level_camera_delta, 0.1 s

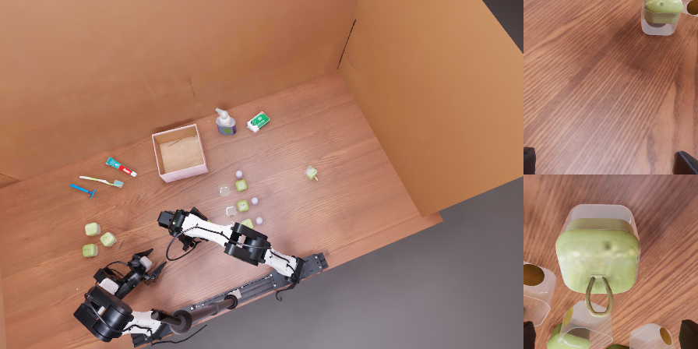R -211 1346 227, 22 94 25, -78 2 63, 73. L -400 1378 97, 60 41 69, 76 -1 -65, 70. Camera 1429, 0 95 30, 100 0 0

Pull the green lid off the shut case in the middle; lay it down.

R502487491475499518500 L500500500500500500501
